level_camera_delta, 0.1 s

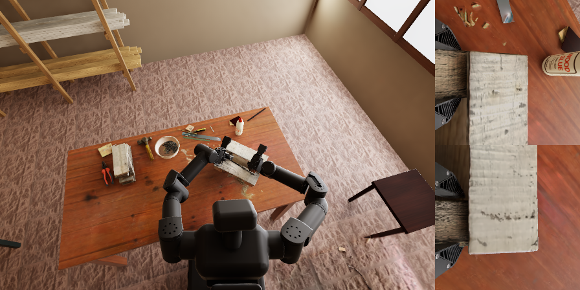R 249 1335 623, 15 94 30, 88 0 -47, 60. L 57 1338 733, 27 83 49, 88 0 -47, 62. Camera 1391, 0 86 52, 100 1 0

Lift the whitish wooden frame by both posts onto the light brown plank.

R500504501500501500459 L502500504501501501459
